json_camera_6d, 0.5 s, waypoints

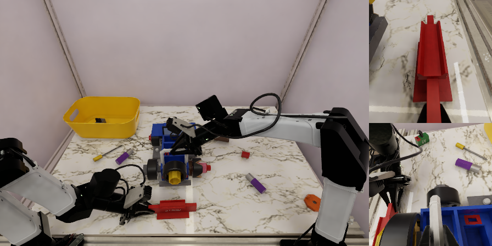R -35 93 628, -85 47 25, -5 -54 84, 12. L -114 294 617, 86 36 36, 5 65 -76, 11. Camera 647, 1 -76 -65
{"right": {"position": [-0.035, 0.093, 0.628], "rotation": [-0.531, -0.699, -0.479, -0.047, -0.540, 0.840], "gripper": 0.012}, "left": {"position": [-0.114, 0.294, 0.617], "rotation": [0.508, -0.673, -0.538, 0.051, 0.647, -0.761], "gripper": 0.011}}

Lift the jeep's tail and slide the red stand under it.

{"right": {"position": [-0.038, 0.070, 0.624], "rotation": [-0.503, -0.722, -0.476, -0.059, -0.520, 0.852], "gripper": 0.000}, "left": {"position": [-0.114, 0.294, 0.618], "rotation": [0.508, -0.673, -0.538, 0.051, 0.647, -0.761], "gripper": 0.000}}
